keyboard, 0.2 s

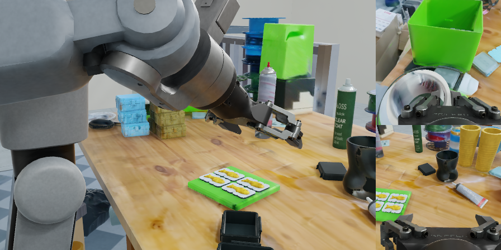R 123 182 560, 54 59 60, 74 1 -67, 103. L -143 306 1564, 44 73 51, 75 1 -66, 18. Camera 413, 0 27 96, 100 1 0

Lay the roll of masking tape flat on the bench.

L> d12 r41 s4 x18
